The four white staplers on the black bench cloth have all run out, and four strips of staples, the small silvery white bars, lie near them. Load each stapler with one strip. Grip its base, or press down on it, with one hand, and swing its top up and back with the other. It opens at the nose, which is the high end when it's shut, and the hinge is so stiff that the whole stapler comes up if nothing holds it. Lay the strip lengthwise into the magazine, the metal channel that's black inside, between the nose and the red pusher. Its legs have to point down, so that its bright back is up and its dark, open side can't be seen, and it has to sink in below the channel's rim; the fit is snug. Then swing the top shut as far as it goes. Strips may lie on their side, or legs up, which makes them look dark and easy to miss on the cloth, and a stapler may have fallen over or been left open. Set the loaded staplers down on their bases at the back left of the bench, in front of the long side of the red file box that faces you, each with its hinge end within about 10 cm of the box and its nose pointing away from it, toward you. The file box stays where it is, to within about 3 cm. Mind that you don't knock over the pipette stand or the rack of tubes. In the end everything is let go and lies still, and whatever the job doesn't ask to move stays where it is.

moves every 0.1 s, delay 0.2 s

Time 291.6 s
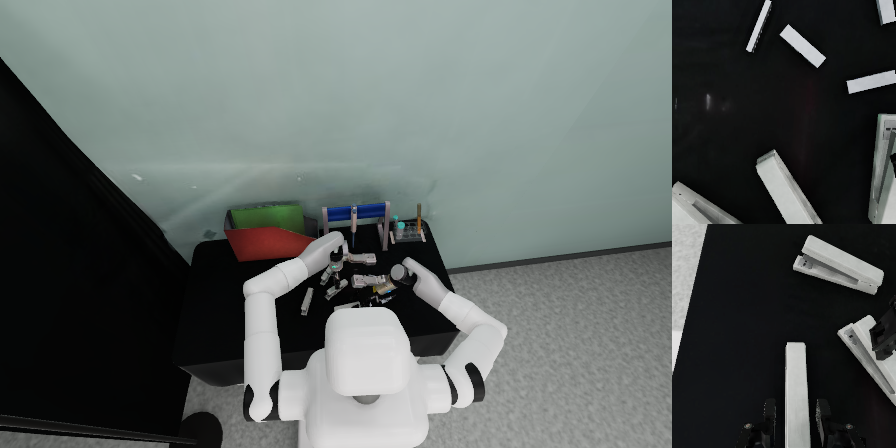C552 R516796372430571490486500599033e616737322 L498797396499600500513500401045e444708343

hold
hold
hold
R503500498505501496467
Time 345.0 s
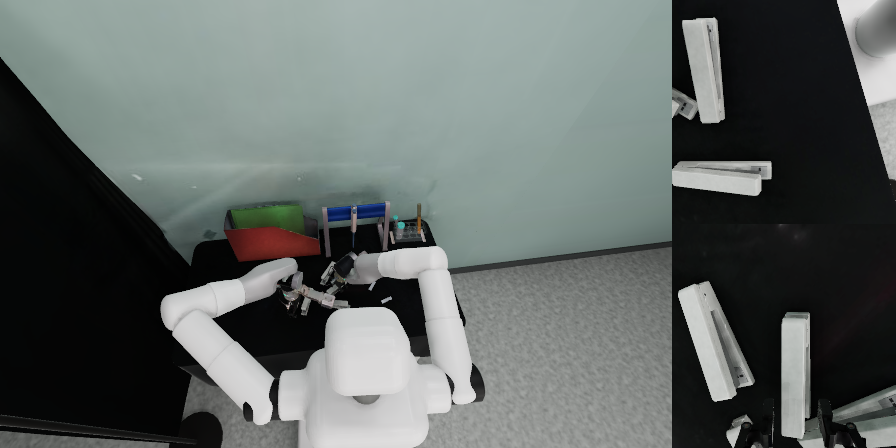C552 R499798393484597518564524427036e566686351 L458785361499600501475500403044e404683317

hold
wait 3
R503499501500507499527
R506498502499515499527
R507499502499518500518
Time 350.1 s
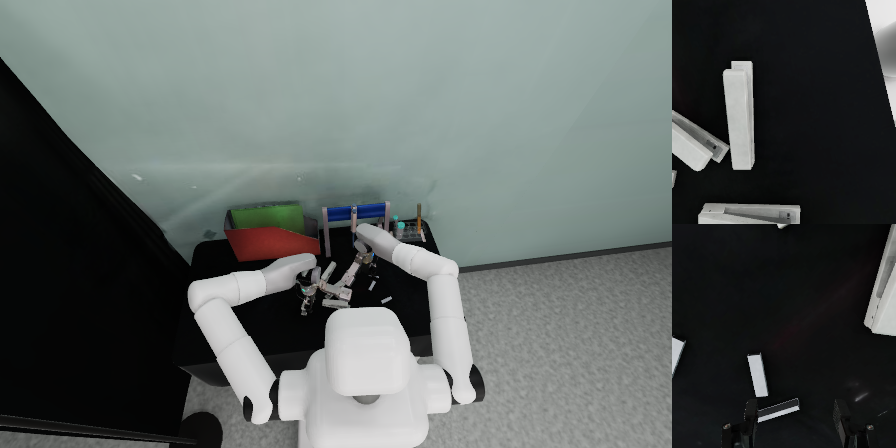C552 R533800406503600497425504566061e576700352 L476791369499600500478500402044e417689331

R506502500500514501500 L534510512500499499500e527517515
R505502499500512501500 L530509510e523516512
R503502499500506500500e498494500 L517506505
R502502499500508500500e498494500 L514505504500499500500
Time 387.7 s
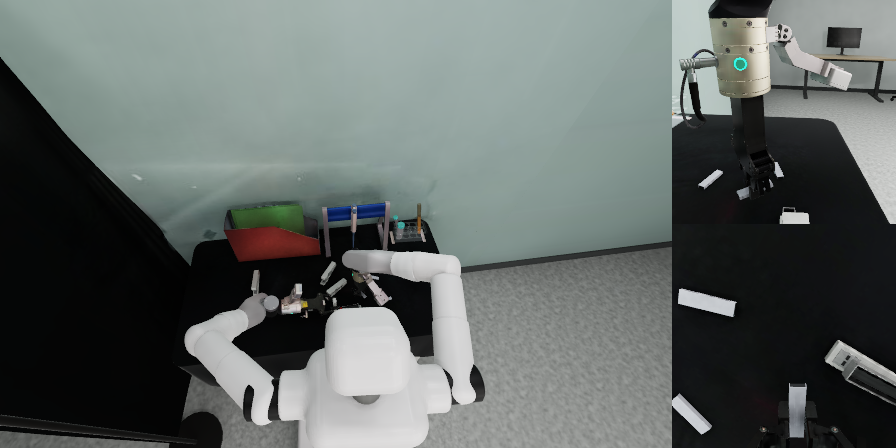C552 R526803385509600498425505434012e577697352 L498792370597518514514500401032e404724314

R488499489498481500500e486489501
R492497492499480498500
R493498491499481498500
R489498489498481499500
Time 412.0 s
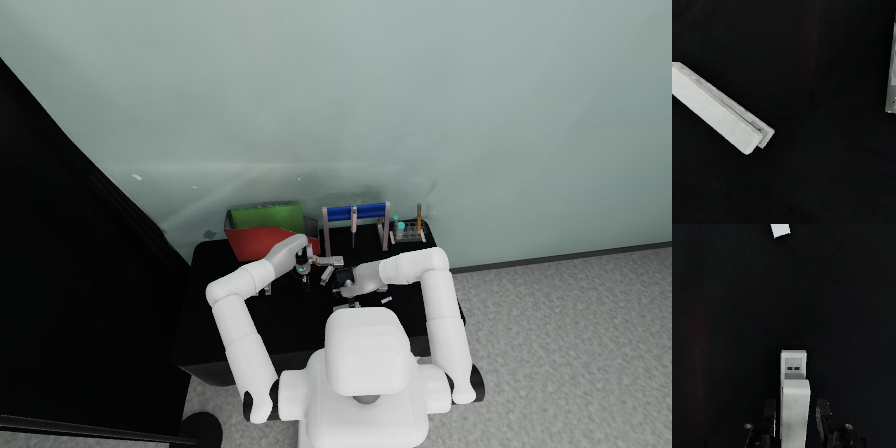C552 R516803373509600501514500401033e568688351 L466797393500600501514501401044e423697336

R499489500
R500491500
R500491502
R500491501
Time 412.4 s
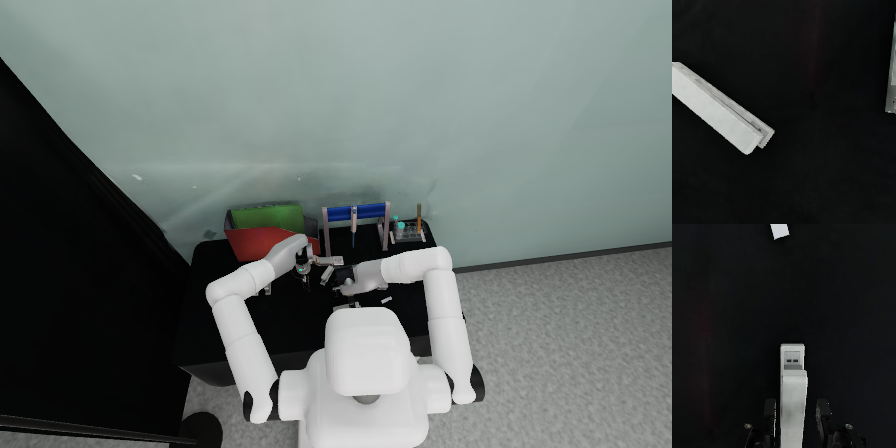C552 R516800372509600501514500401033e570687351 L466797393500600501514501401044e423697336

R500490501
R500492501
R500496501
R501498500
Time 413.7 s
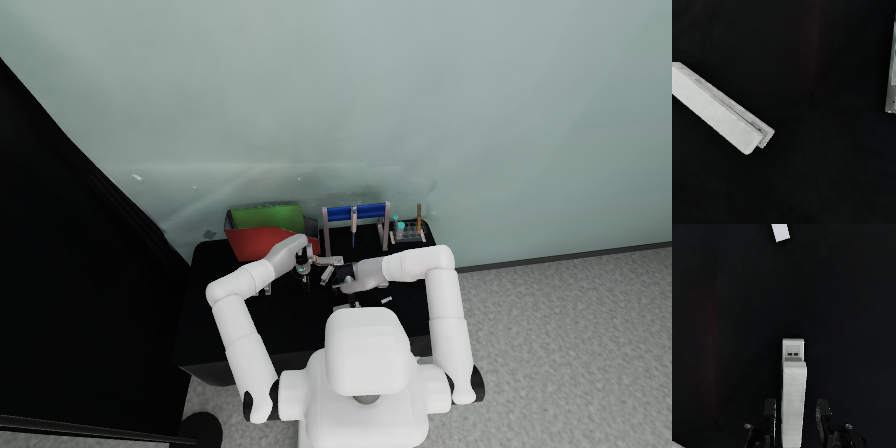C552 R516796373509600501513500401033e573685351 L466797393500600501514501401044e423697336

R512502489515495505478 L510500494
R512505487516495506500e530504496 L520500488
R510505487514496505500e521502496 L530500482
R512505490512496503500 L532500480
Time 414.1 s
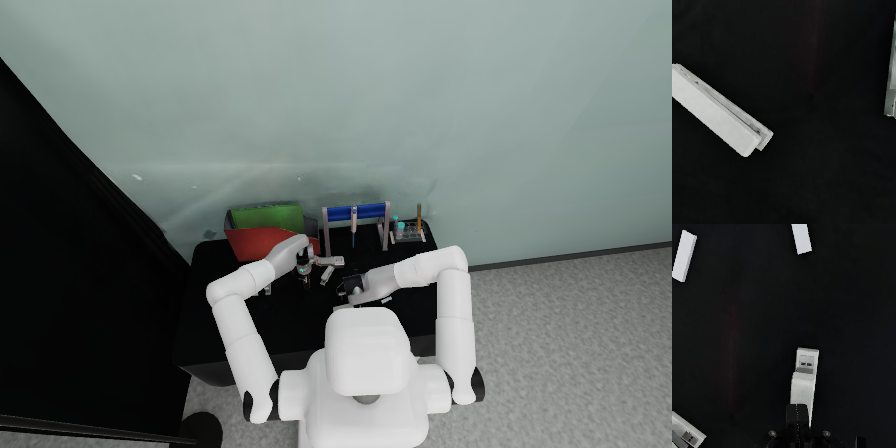C552 R519796373500597525518525405000e582687350 L470797391500600501515501401044e424697336

R510504492511497503500 L532500480
R510506491509497503500 L532501480
R509506490509497503500e508505498 L533501480
R509506492510497503500e506505499 L533500479
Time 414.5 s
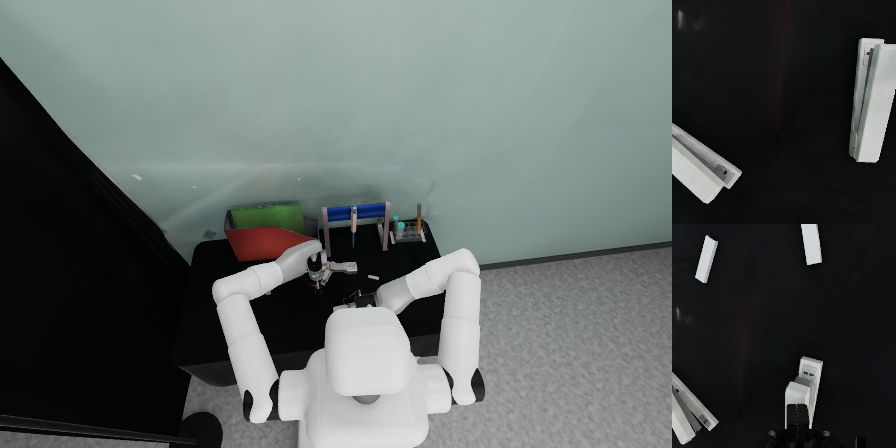C552 R523797371493590542520543412000e590689349 L482797384500600501515501401044e427699338

R508505493506497501500 L523500486
R507505493506498502500 L521500487
R507504495509498502500 L522500487e513499504
R508507491507498502500 L524500485e515497505
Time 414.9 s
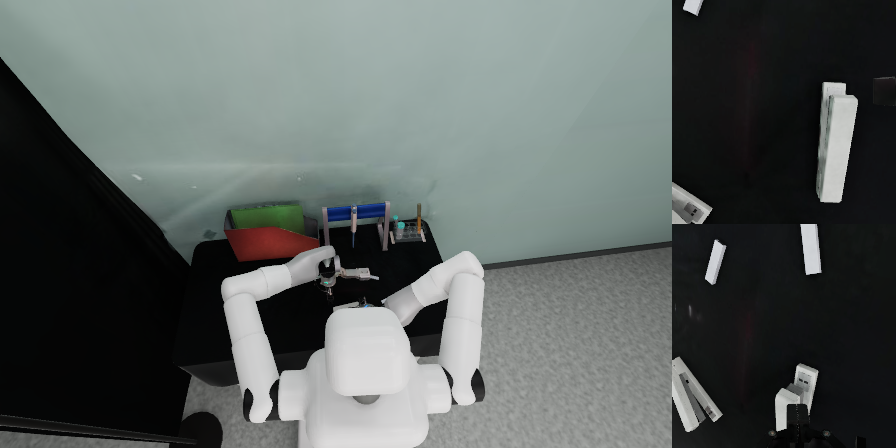C552 R525797370487583554521555419000e593692348 L492797379499600501515501401044e431701339

R506506492505498502500 L517500490
R505505494503499501500 L512500493
R505505495504499501500 L511500493
R505504496506498501500 L509500494e508494502
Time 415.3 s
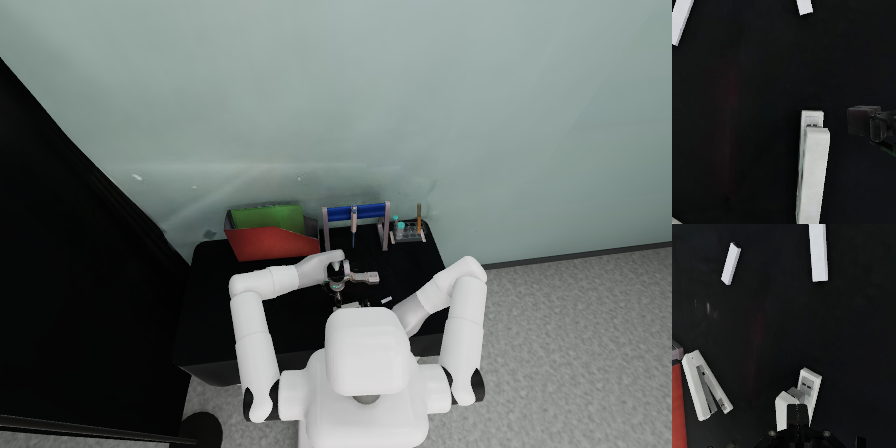C552 R528798368483578561521563425000e596697348 L500797374500600501514501401044e435701341

R506505494504498501500 L508500494e508491502
R505505494503499501500 L505499498
R505504496504499501500 L505499497
R504504495504499501500 L506499496
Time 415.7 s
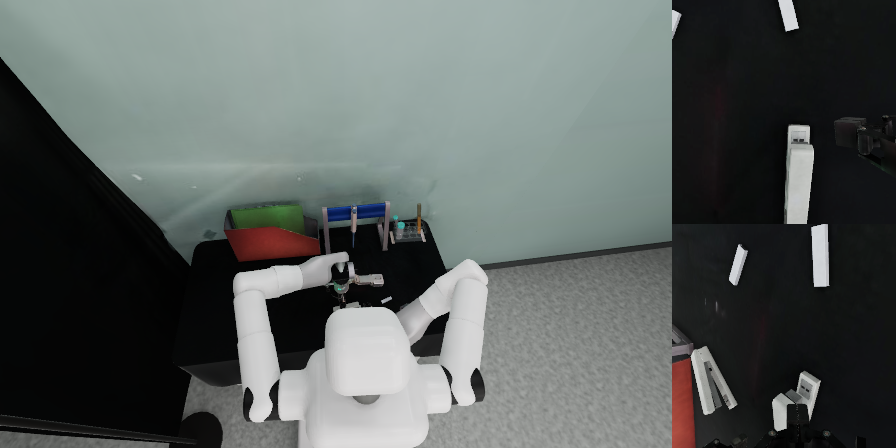C552 R529798368480572567521570431000e598700347 L504797372500600500514500401044e438700342

R505504495503499501500 L506500496e509490502
R503504495e508510496 L504500497e507489502
R502504497e506507496 L499499503
R500503498 L499499502
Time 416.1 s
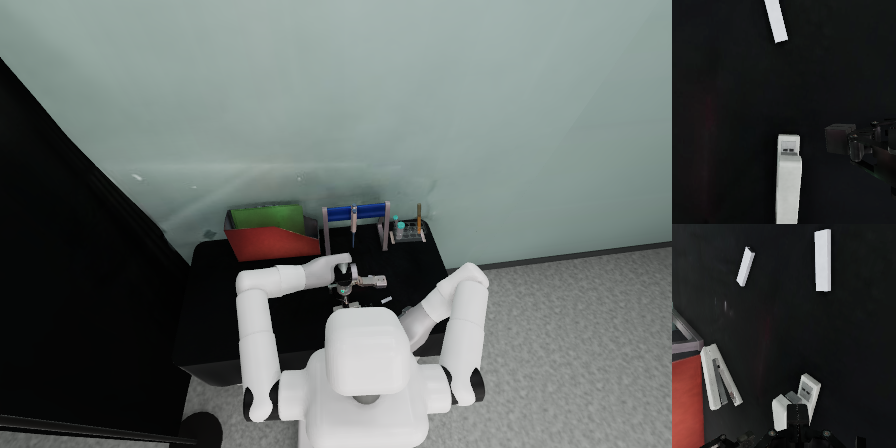C552 R530799367478568570521573435000e600703346 L506797371500600500514500401044e440699342

hold
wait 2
R497507506 L506504501
R493513513 L514508502
R489520520 L520515501e525503504
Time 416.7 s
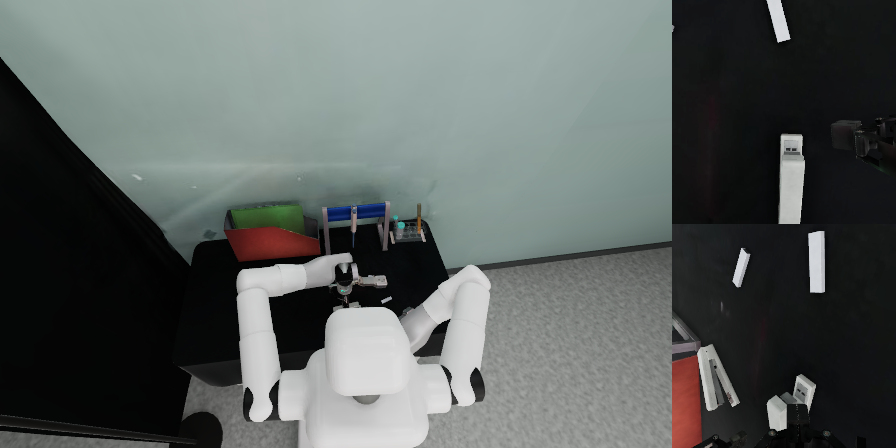C552 R530800368478569569521573435000e600705346 L507797372500600501514501401044e443698343

R487524523e486517504 L522518502e529504503
R492516515e495515500 L511512503
R496511506 L504511501
R495509504 L500513500
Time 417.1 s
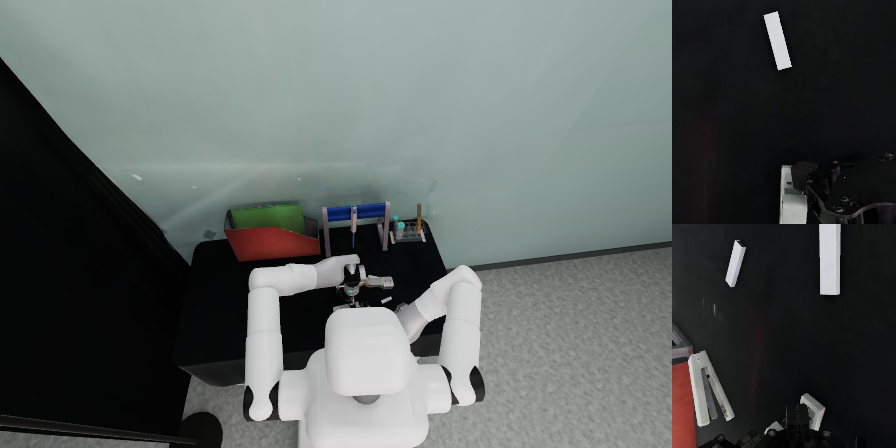C552 R526808375478568570521573435000e595709347 L514802372500600501514501401044e449700344

R495508503 L500510499499500500460e507498500
R497505501 L500504499499500500460e506493500
R499503499e504507497 L499499503501501501468
R500502499e504506497 L500500501500500500481
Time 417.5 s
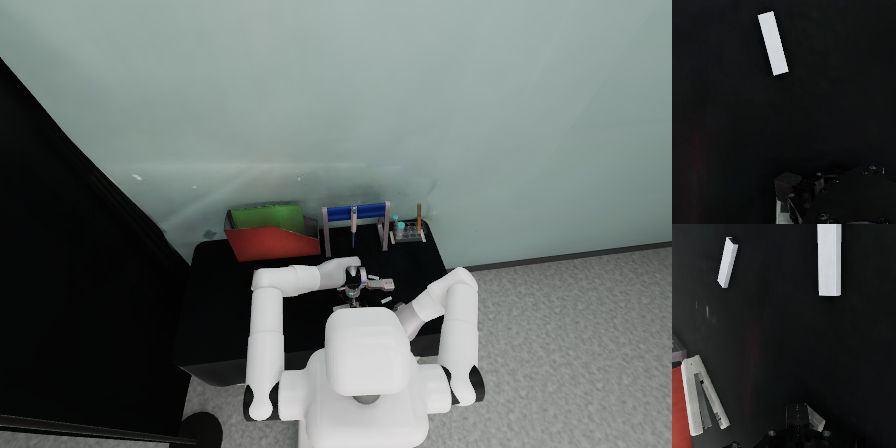C552 R525810377478568570521573435000e595711347 L514806372500600500514500401020e452701344

R502503498 L500500501500500500481
R501503498 L500500501500500500481
R501502498
R501502498
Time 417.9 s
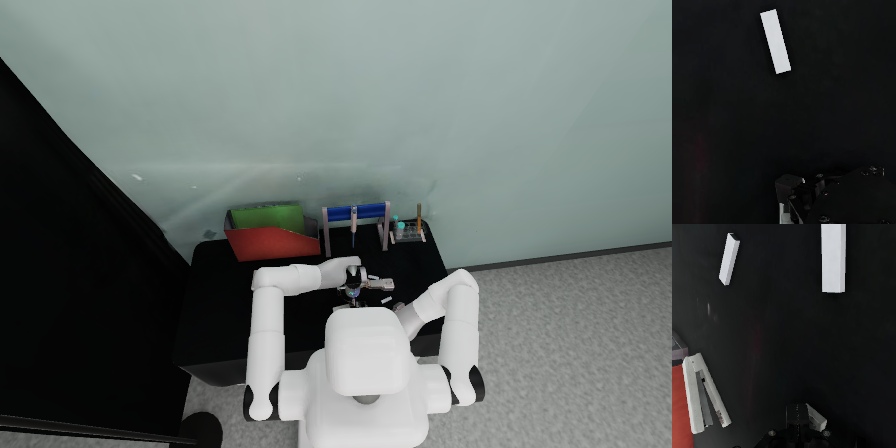C552 R524810377478568570521574435000e595712347 L514806372500600500514500401020e449700344

R501502498 L499495500501500492490
R501502498 L498491500502500484490
R501502498 L495488499501499480490
R501502498 L495488499501499480490
R501502498 L494488499502499480490
R501502498e504506497 L493488499502500480490
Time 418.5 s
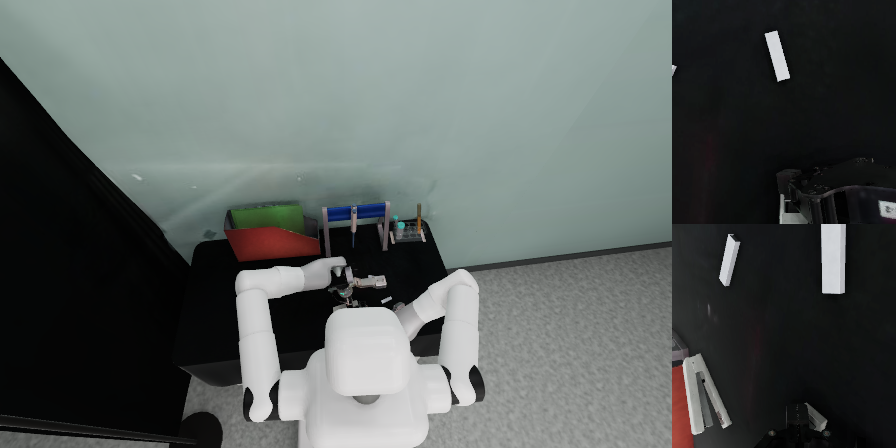C552 R524810377478568570521574435000e596713347 L513802372524597503513500401020e435700340

R501502498e505506497 L492489499502500480490
R501502498 L492490498501499481490
R500502498 L491492498501499481490
R500502498 L490492498501499481490
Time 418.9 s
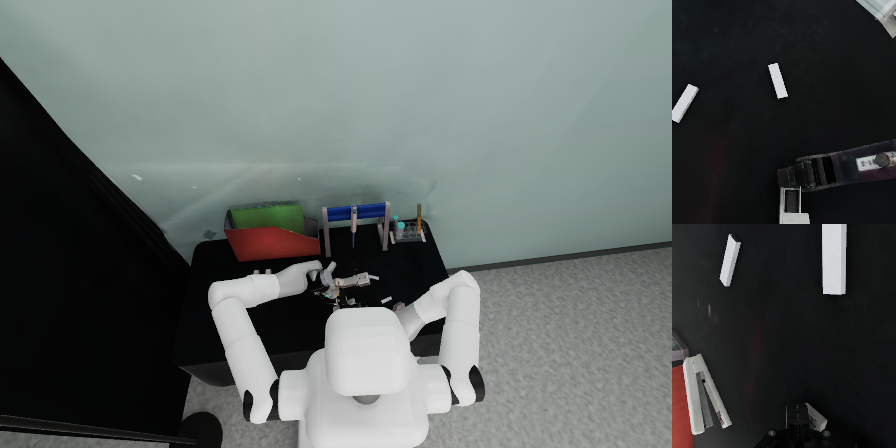C552 R524810377478568570521574436000e596714346 L511798372550586507513501401020e419702332

R501502498 L489493498501499480490
R501502498 L489493498501499480490
R501502498 L488495498501499481490
R501502498 L488495498501499481490
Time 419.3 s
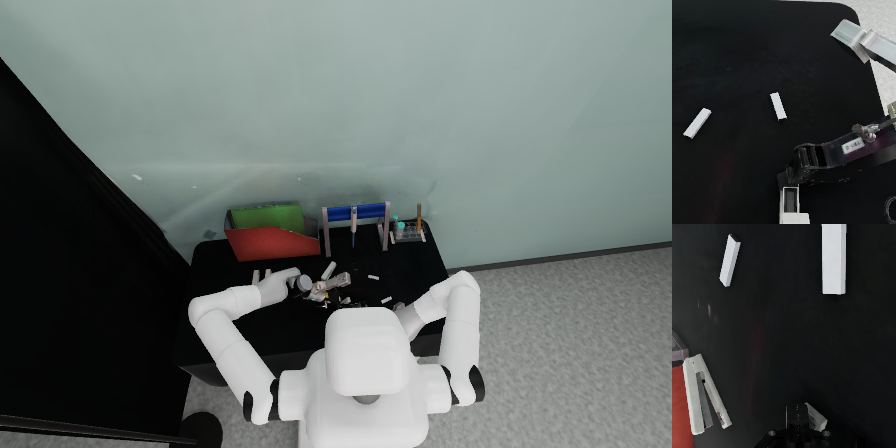C552 R524810377478568570521574436000e597714346 L507794372572569510513501401020e408706324

R501502498 L488497498501500481490
R501502498 L488498498501500481490
R500502498 L492500498500499489490
R500502498 L493501498500499490490
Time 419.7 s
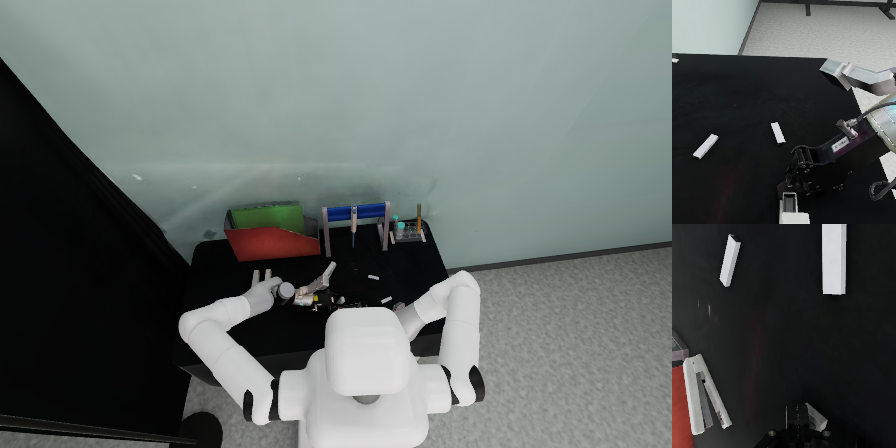C552 R524810377478568570521574436000e597714346 L503792371588546512513501401020e403712318

R501502498 L492499499501500488490
R501502498 L492500499500499488490
R501502498 L493501499500500489490
R501502498 L492502499501500489490
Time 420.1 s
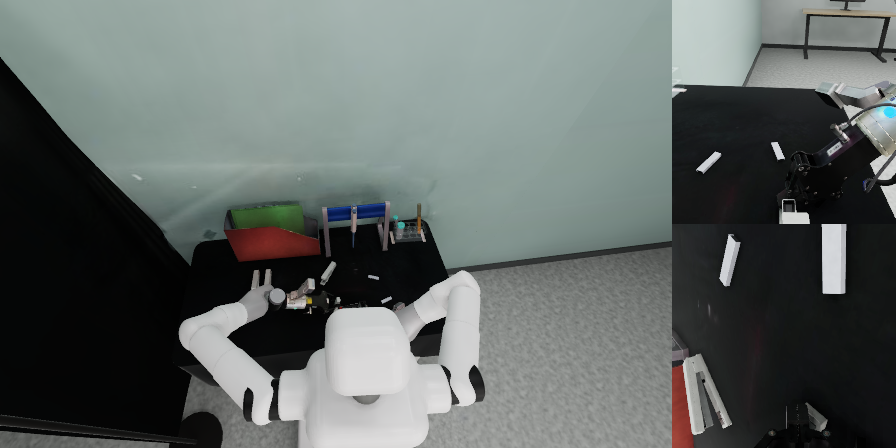C552 R524810377478568570521574436000e597714346 L500791371594532513514500401020e403718315

R501502498 L492502498501500489490e503521494
R501502498 L495502499500499492490e502516494
R501502498 L498502499500499497490
R501502498
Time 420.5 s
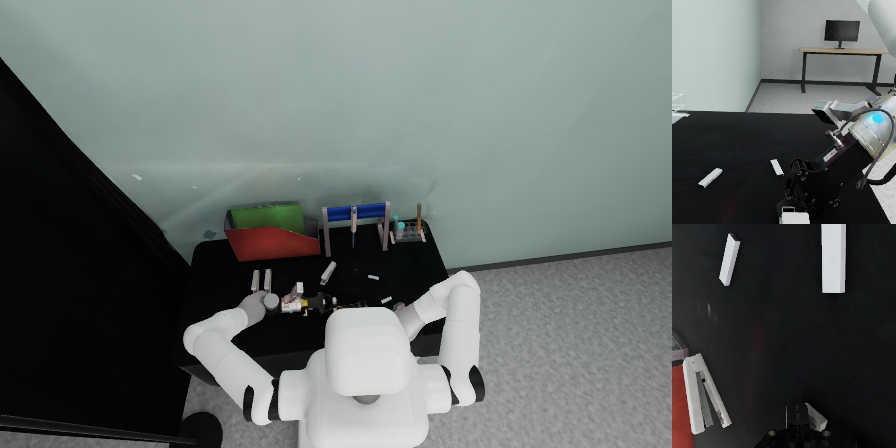C552 R524810377478568570521574435000e597714346 L497791370597518513514500401020e404723314

R501502499
R501502499
R501502499
R501502499
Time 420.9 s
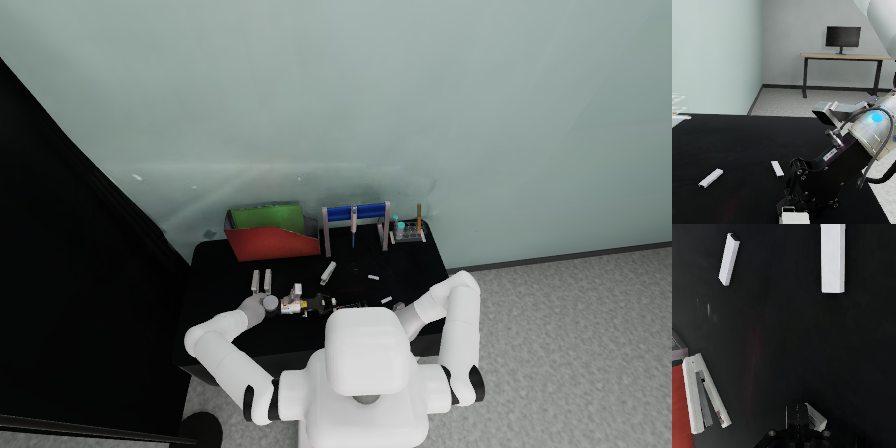C552 R524810377478568570521573435000e597713346 L497792370597518514514500401020e404725314

R501502499
R501502499
R505493496498501500522 L500500500500500499514
R509484494497502500522 L500500500500500499513
R513483506492506500519 L500501501500500500511
R514486519487509501505
R510484534488510502500
R511487536488510501500
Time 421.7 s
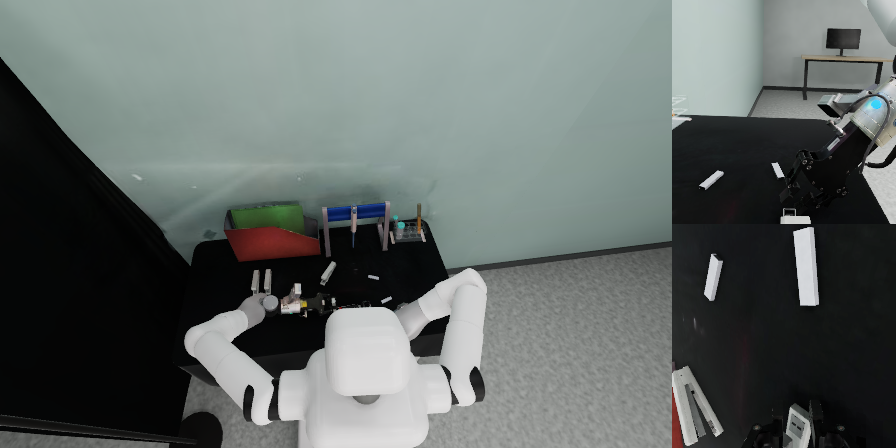C552 R530808376484578560516562423021e600706346 L497791370598517514514500401032e404725314

R510490536488510501500
R509491536488510501500
R509492536487510500500
R509492536487510500500
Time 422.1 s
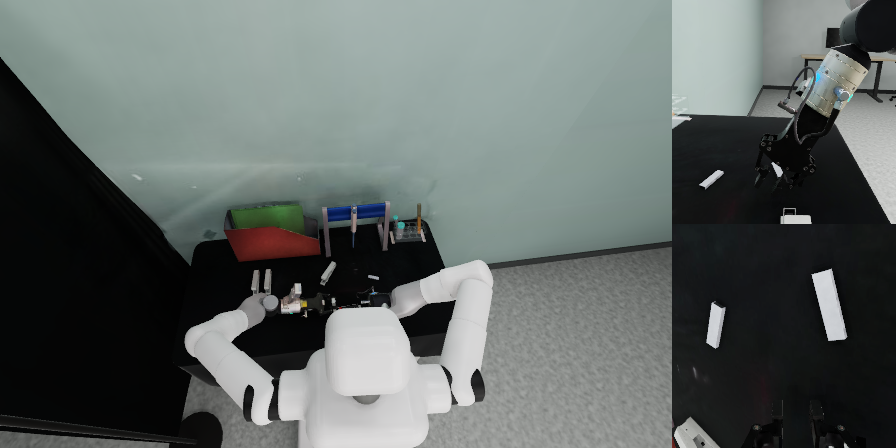C552 R534807386492590542504543410021e599697347 L497792370598517514514500401032e404725314

R509493537488510500500
R511495535488510500500e483500507
R508496524494506500500e491504504
R505497521495506500500
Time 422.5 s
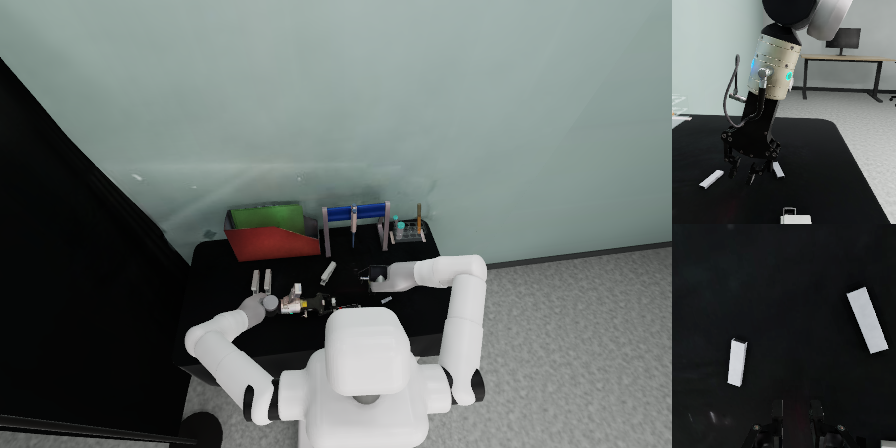C552 R538806398497598522491522403021e593693349 L497792370598517514514500401032e404725314

R504499516491506500500
R506497522493506500500
R506499516496504499500
R504499513497503499500
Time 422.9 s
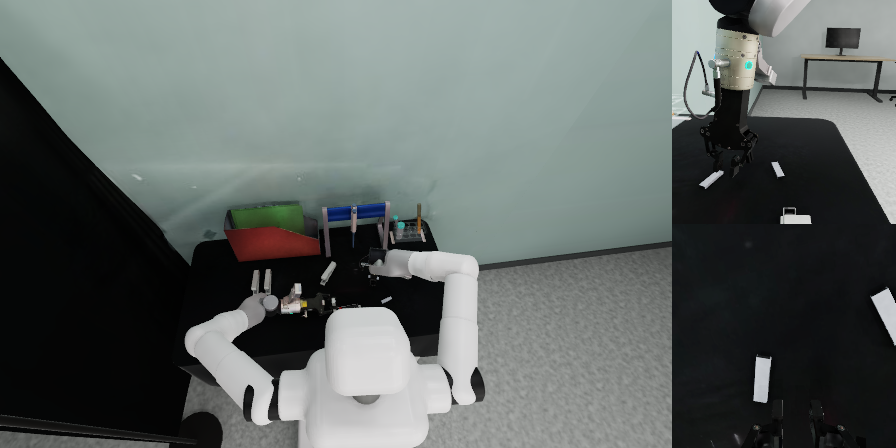C552 R540805404498599511482510402021e587694350 L497792370598517514514500401032e404725314

R503499510497502500500e494510502
R504499512497502500500e495511502
R502500509496503500500
R502499511497503500500
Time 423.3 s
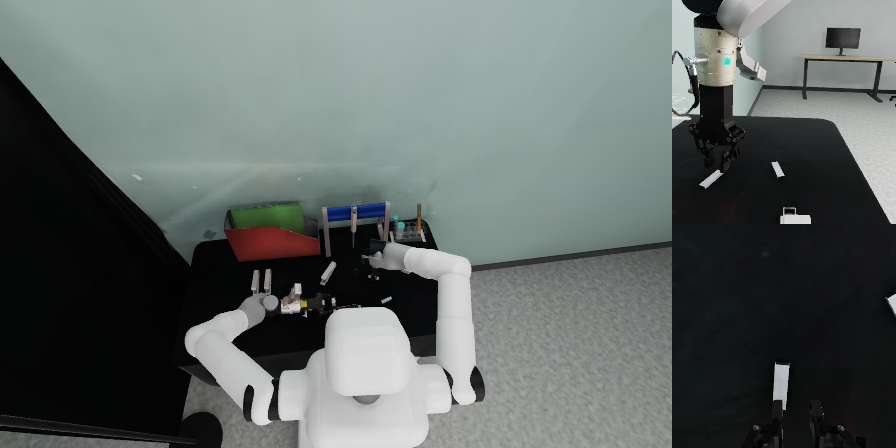C552 R542805407500600504479504402021e583697351 L497792370598517514514500401032e404725314

R502499510498502500500
R504499509499501499500
R502499505
R501499504
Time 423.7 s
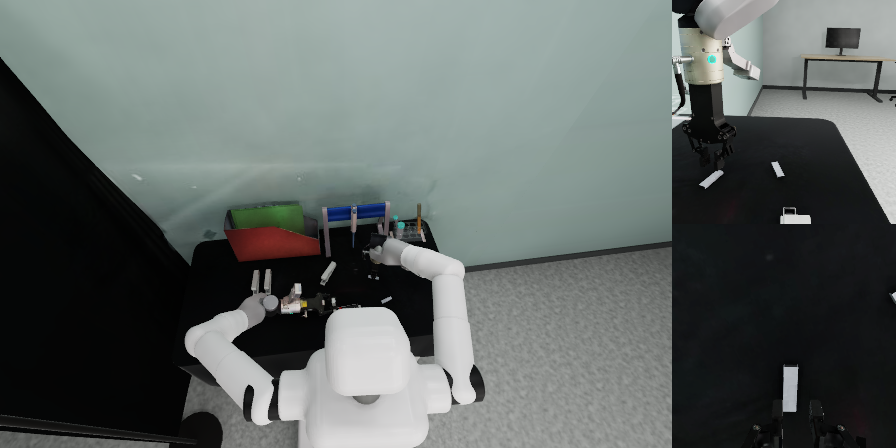C552 R542805410499600499475499403021e580699352 L497792370598517514514500401032e404725314

R500500502
R500500502
R500499502
R500499502
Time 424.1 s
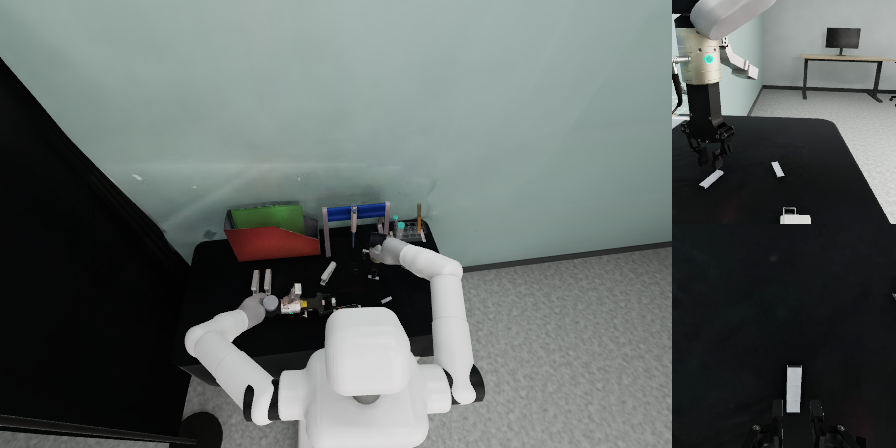C552 R542805410500600500476500403021e578700352 L497792370598517514514500401032e404725314

R500499502
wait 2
R500509500
R500518500
R500516497
R500514498
R500514500
R500512499
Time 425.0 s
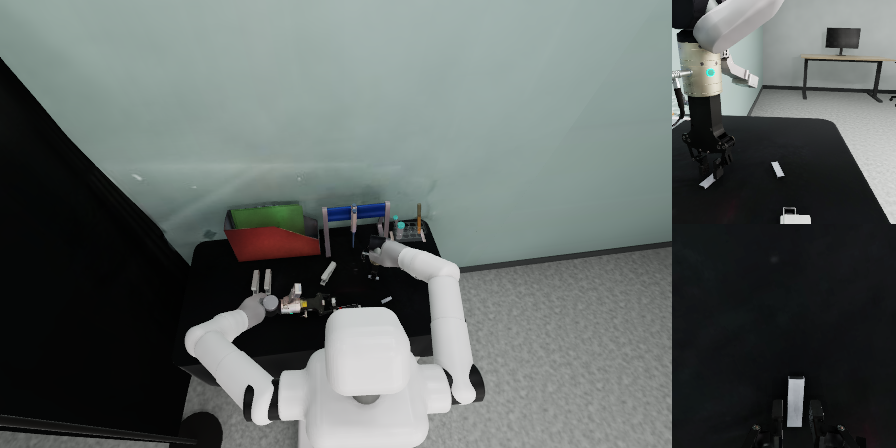C552 R542810410500600500476501403021e577703352 L497792370598517514514500401032e404725314

R500506499e503509499
R501502500e504506499
R499502498499502501488
R501501499499502501488
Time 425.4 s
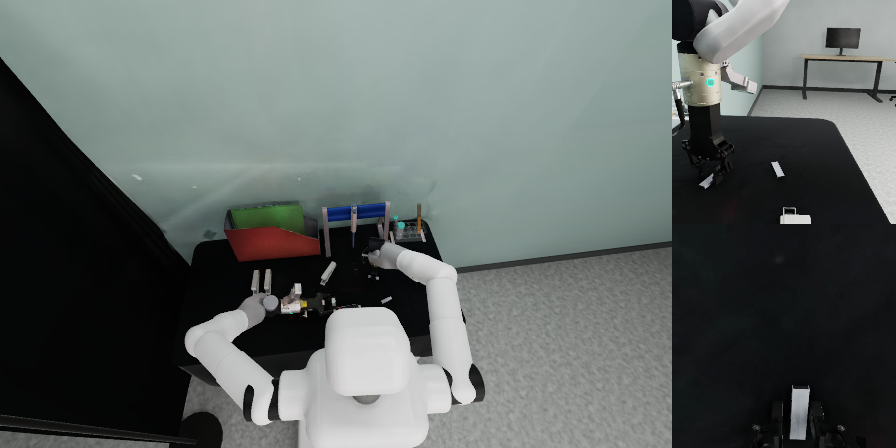C552 R542813410500600501477501403021e577706352 L497792370598517514514500401032e404725314

R501500499500501501491
hold
hold
hold
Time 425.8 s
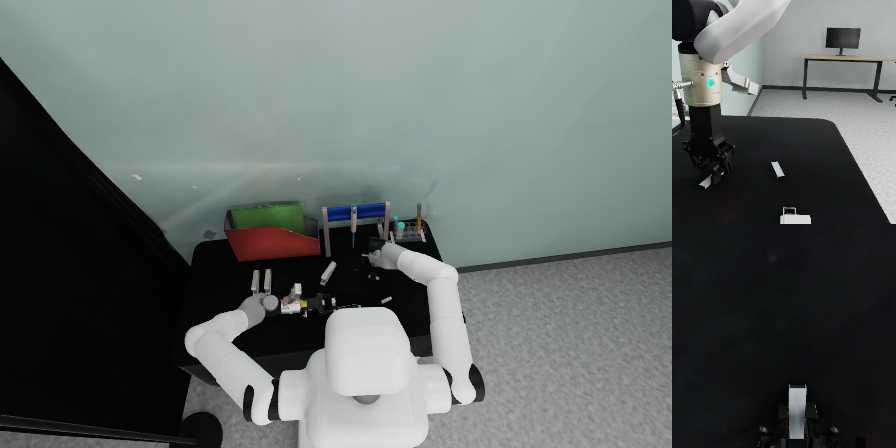C552 R542813410499600500475500403012e577706352 L497792370598517514514500401032e404725314

R500489500
R500478500
R499482502
R499492502
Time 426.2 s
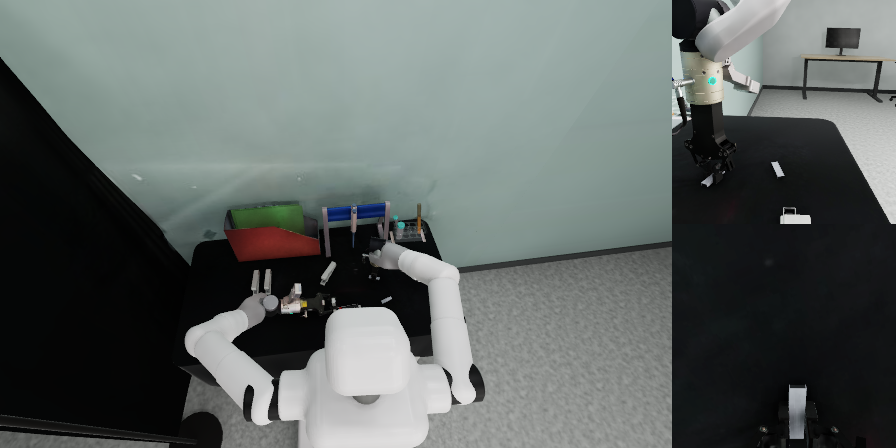C552 R543810410500600500475500403012e578705352 L497792370598517514514500401032e404725314

hold
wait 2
R494496494500498499500
R488493486500495498500
R480492478500493498500
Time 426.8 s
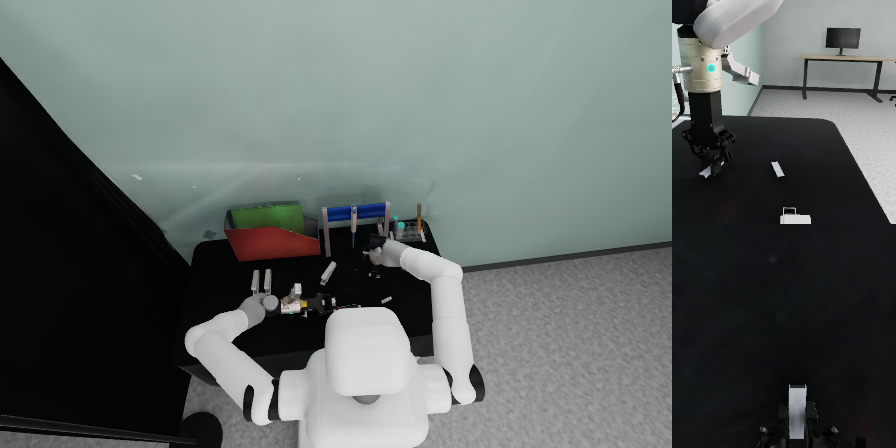C552 R542808409500600500476500403012e580702352 L497792370598517514514500401032e404725314

R477492474500492498500
R478494476499492498500
R478494476499492498500
R476494474500492497500
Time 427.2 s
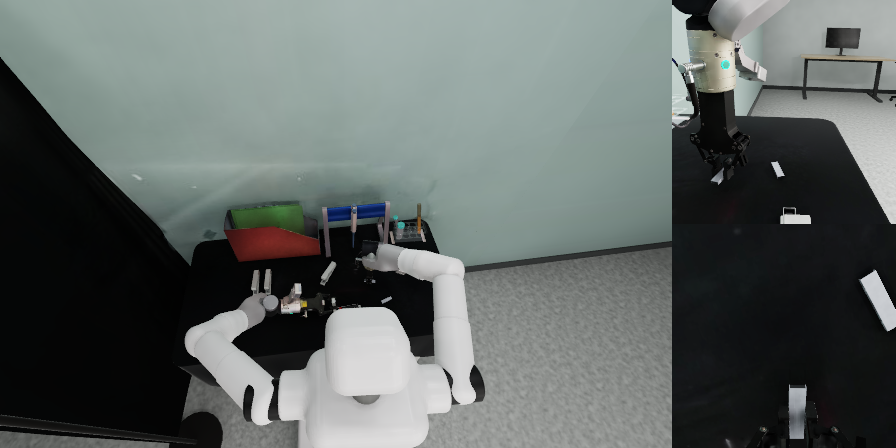C552 R535805400504600500485500401012e580698352 L497792370598517514514500401032e404725314

R473494471500491497500
R473494471500490497500
R474494472499490497500
R475494473499491498500
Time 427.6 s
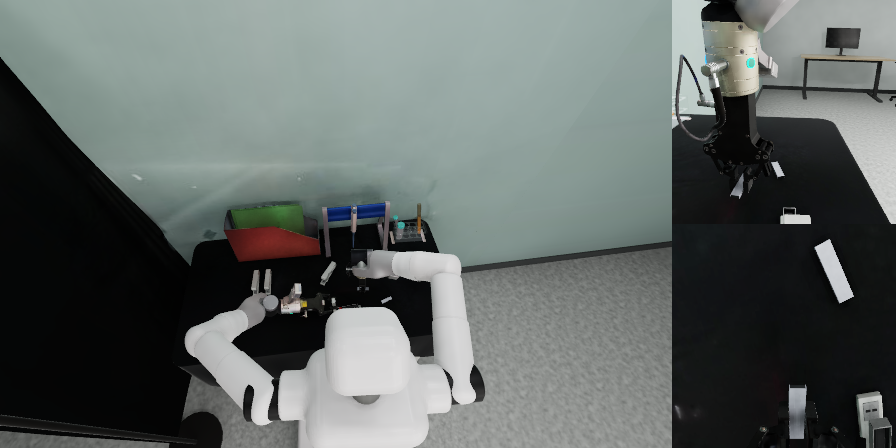C552 R526803389508600501497501400012e577695352 L497792370598517514514500401032e404725314

R484496483500495499500
R487498486500496499500e487490500
R487498486500495498500e484489500
R487498486501494498500
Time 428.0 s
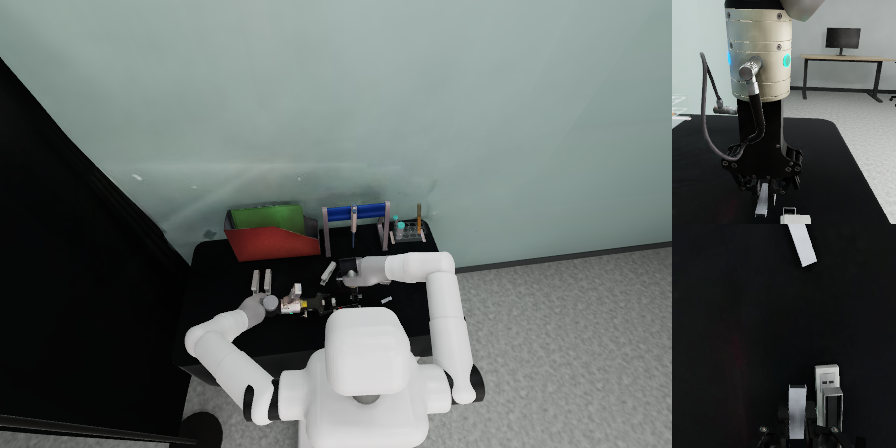C552 R519802380510599500504500400012e572693352 L497792370598517514514500401032e404725314

R491499489500496498500
R491499490500497499500
R492499492500497499500
R495502494
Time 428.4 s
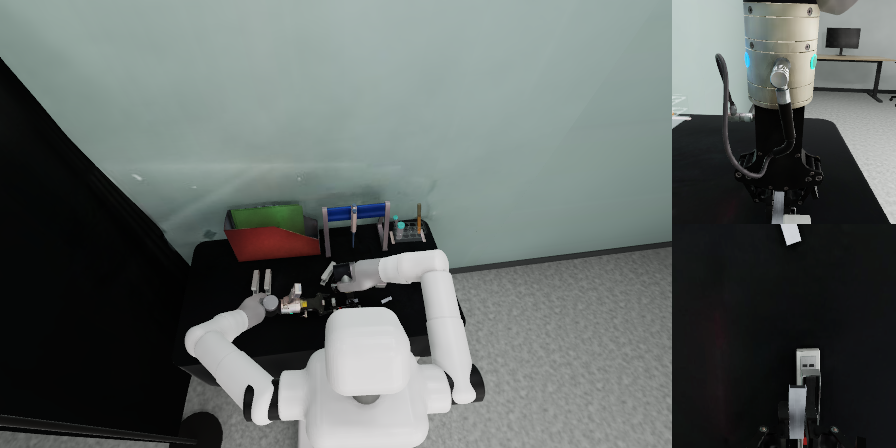C552 R515801376513599502510500401012e568692352 L497792370598517514514500401032e404725314

R496505496
R498507496500499500500e494499500
R497507495e493499500
R499505498500498499500
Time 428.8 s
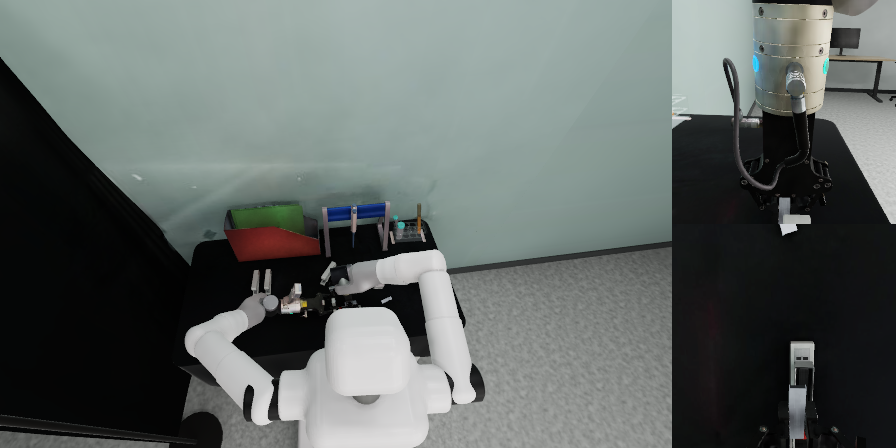C552 R514802373513599501512500401012e567692352 L497792370598517514514500401032e404725314

R499503499
R500502499
hold
hold
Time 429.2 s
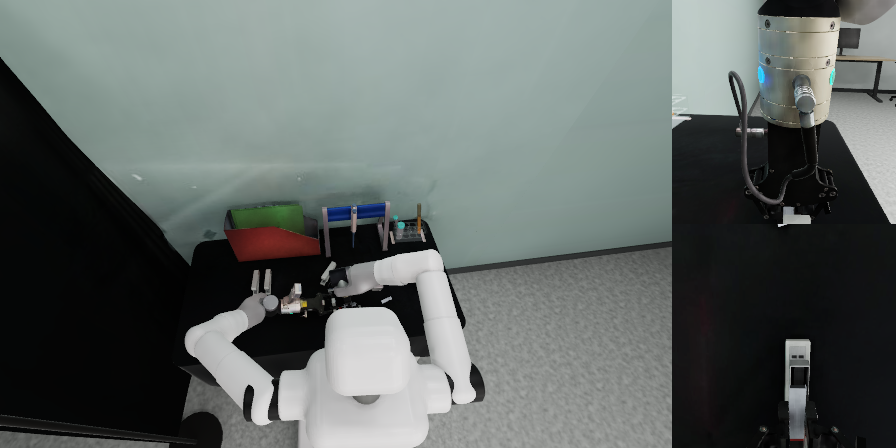C552 R513803373513599502513500401012e565692352 L497792370598517514514500401032e404725314

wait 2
R500502499
R500503498
R501505499
R501507499
R501506500
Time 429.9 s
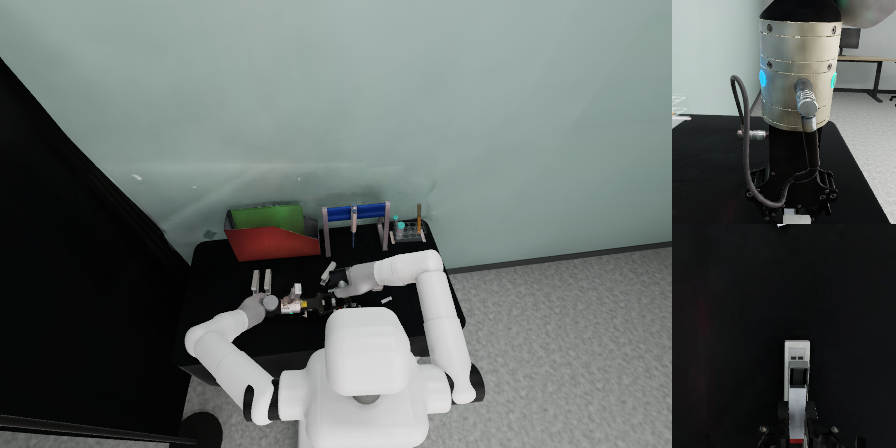C552 R513804372513599502514500401012e565692352 L497792370598517514514500401032e404725314

R501504500
R501504501
R501503501
hold
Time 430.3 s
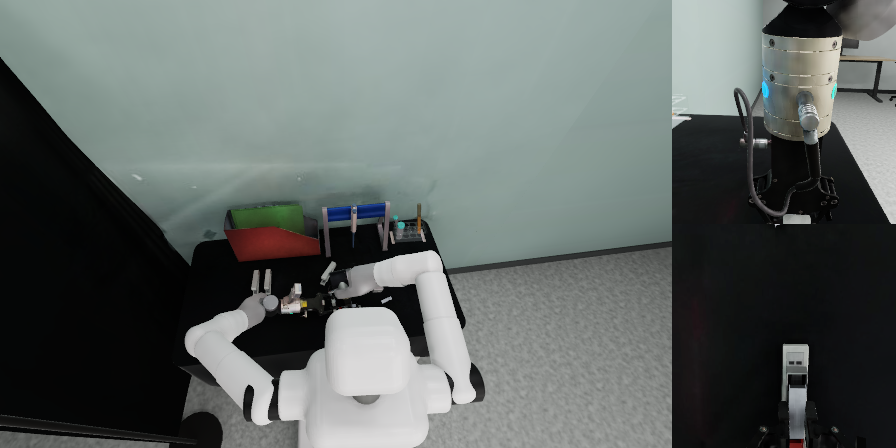C552 R514806372513599501514500401012e565693352 L497792370598517514514500401032e404725314

hold
hold
R500500500500500500507
R500499500500500500507
R500499500500500500506
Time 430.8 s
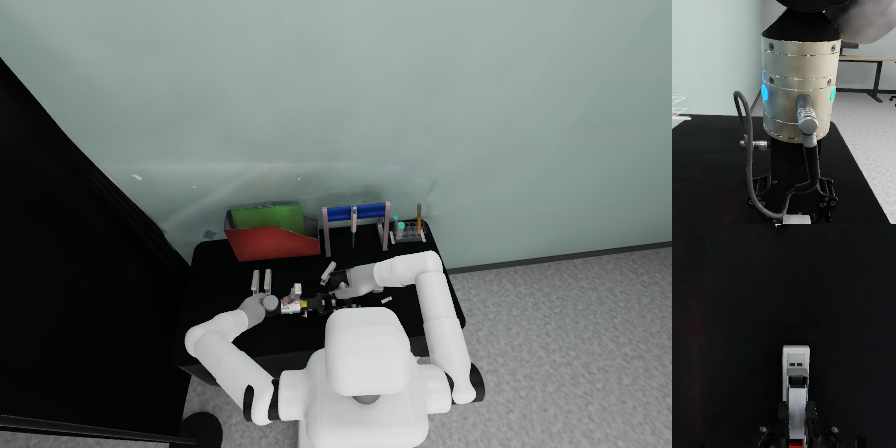C552 R514807372513599501514500401012e565694352 L497792370598517514514500401032e404725314

hold
R499491500
R498482500
R496473502
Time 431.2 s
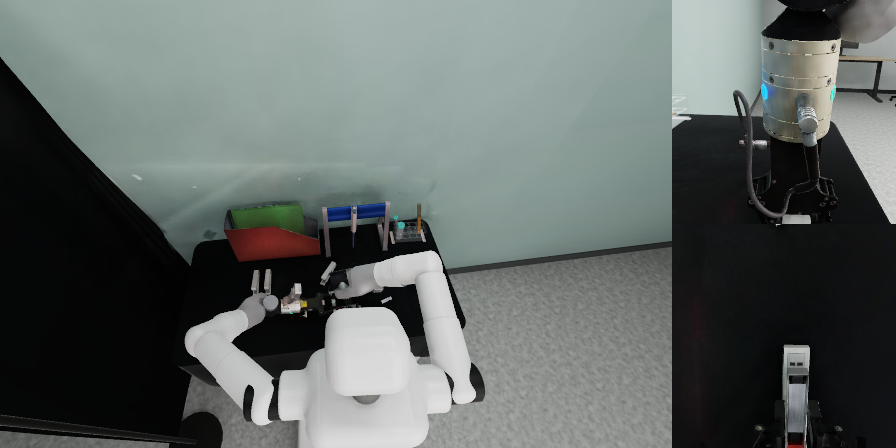C552 R514806372514599501514499401018e565692352 L497792370598517514514500401032e404725314

R495470502
R496480502
R498492502
R500498500
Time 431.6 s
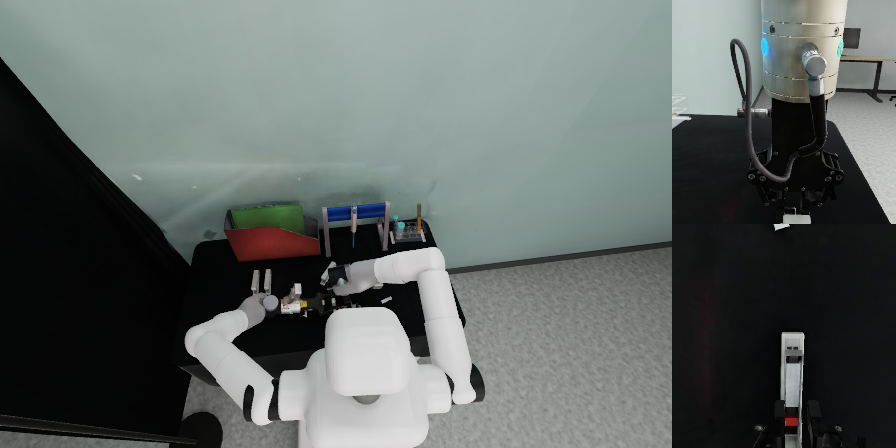C552 R512797372514599502514500401018e565687351 L497792370598517514514500401032e404725314

hold
hold
R500498501
hold
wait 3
